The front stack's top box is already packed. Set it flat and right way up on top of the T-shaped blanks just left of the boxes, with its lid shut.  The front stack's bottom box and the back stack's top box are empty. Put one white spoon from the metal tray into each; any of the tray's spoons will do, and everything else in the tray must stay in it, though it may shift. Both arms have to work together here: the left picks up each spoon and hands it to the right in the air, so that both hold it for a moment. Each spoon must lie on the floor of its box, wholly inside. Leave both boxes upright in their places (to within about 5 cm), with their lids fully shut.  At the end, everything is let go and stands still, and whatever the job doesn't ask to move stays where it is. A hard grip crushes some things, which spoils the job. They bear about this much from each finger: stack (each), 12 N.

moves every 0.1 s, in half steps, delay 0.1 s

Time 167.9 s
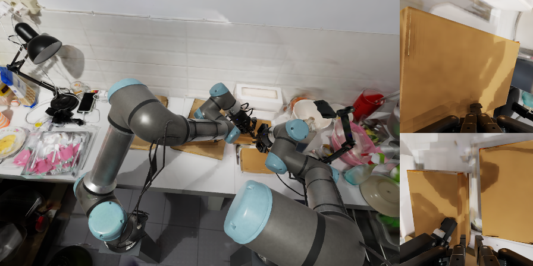C555 R574723392480588543487541410016 L577733404563573474577436505001

L485480514
L487478513
L487476513
L487478513
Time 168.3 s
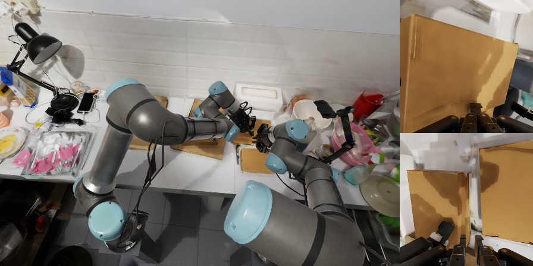C555 R574723392480588543487541410016 L575731406562574473577436505001

L490478513
R500492500 L487476513
R500484500 L486474515
R500474500 L485470517
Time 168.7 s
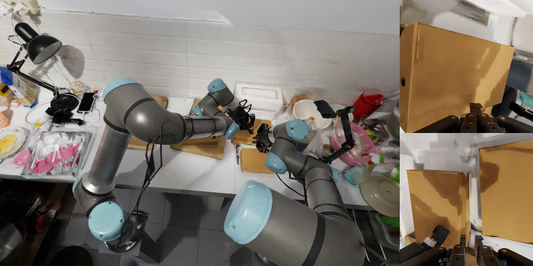C555 R574723392480588542487541410016 L574729407562574473577437505001

R502468501 L484468519
R500466500 L483468520
R500464500 L483468520
R500472500 L486476515
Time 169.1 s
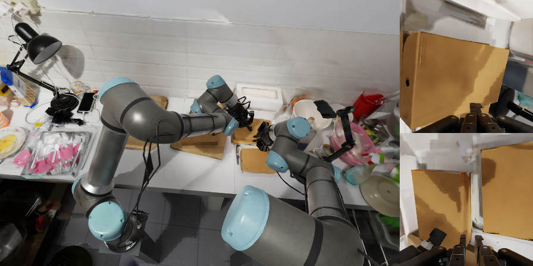C555 R574719392480588542487541409016 L572725409562574473577437505001

R502480501 L489482510
R502488501 L494490506
R502494501 L496494502
L498496503
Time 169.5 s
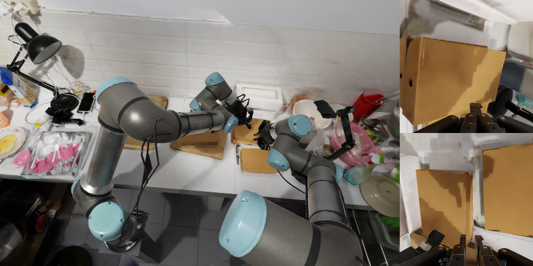C555 R574717392480588542487541409016 L571723410562574473577436505001

hold
hold
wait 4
R499496497500500500513 L494492499498500499516
R499492495500500500513 L488484500498500499516
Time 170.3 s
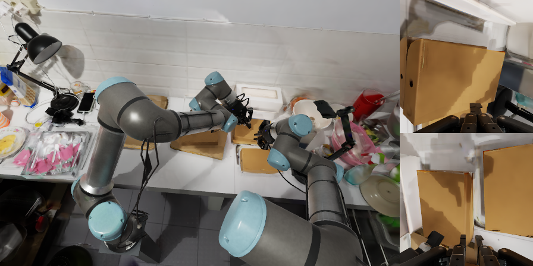C555 R574717392480588543487541410016 L571723411563573473577436505001

R497492493500500500513 L488484500498500499516
R498488492500500500528 L486480501499500502534
R498486492500500500518 L484480500499500502524
R499486490500500500515 L484480500499500502518
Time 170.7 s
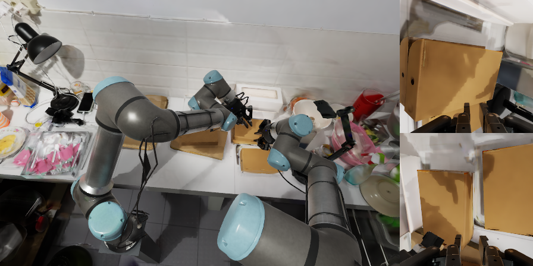C555 R574716391480588543487541410029 L570721411563573473577436505017

R499486490500500500530 L484480500500500500537
R499488490500500500520 L486480501500500500526
R498488492500500500515 L486482501500500500519
R498490492500500500515 L486484501500500500519
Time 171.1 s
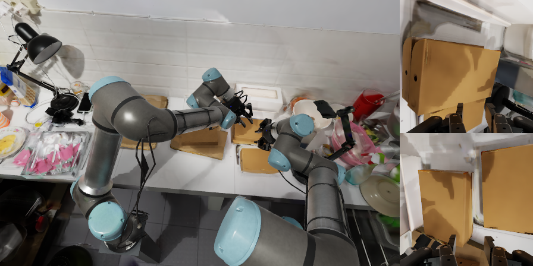C555 R573714390480588543487541410049 L568718411563573473577436505040

R500490493500500500519 L487486499500500500526
R500490493500500500515 L488486500500500500518
R499492495500500500515 L488488500499500502518
R499492495500500500515 L491490499499500502518
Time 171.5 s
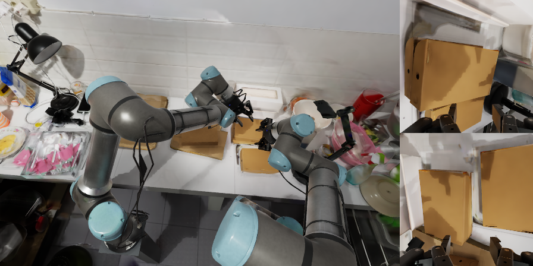C555 R573713389480588543487541410064 L567716411563573473577436505059

R499492495500500500505 L491490499499500502507
R500494496 L493490500
R500494496 L493490500
R500496496500500500514 L495492501500500500517
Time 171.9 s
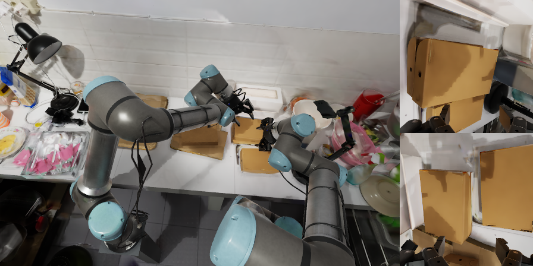C555 R573712388480588543487541410074 L565714411562573473577437505071

R499496497500500500514 L495492501500500500517
R499496497500500500514 L496494500500500500517
R499496497500500500514 L496494500500500500517
R499496497 L496494500500500500507
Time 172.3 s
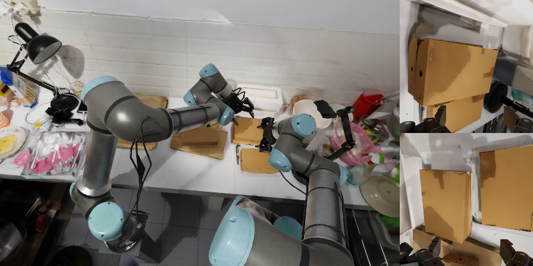C555 R573711388480588543487541410087 L565713411562573473577436505088

R499496497 L496494500
R499496497 L496494500
R499496497 L496494500
R499496497 L496494500
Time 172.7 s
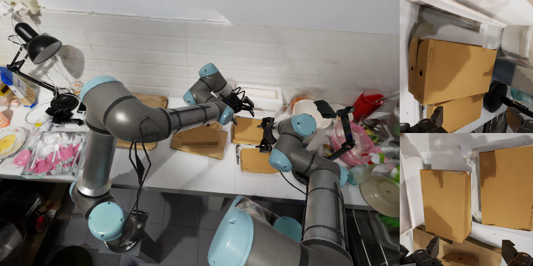C555 R573711388480588543487541410087 L564713411562573473577436505088

R499496497 L496494500
R499496497 L496494500
L496496500
hold
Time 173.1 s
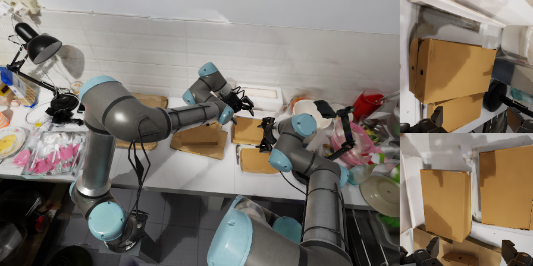C555 R573710387480588543487541410087 L564712411562573473577436505088

hold
hold
hold
hold
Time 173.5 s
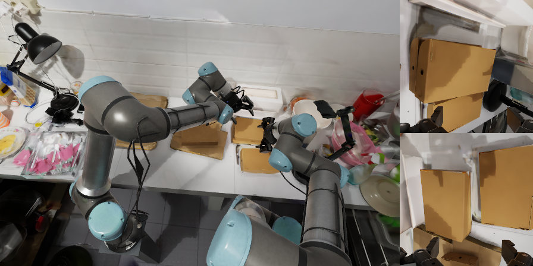C555 R573710387480588543487541410087 L564711412562573473577436505088

hold
hold
hold
hold
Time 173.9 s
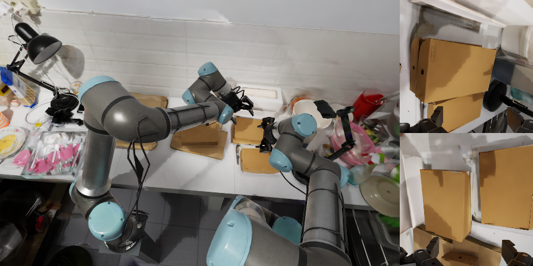C555 R573710387480588543487541410087 L563712411562573473577436505088

hold
hold
hold
hold
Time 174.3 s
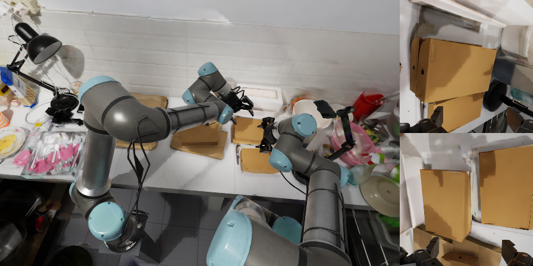C555 R573710387480588543487541410087 L563712411562573473577436505088

hold
hold
hold
hold
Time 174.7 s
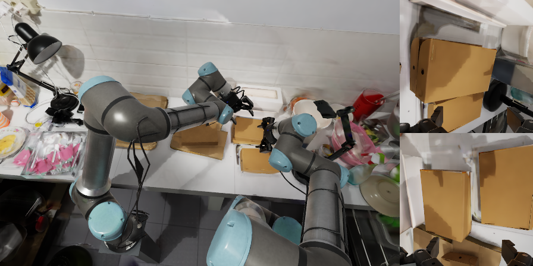C555 R573710387480588543487541410087 L563712411562573473577436505088

done
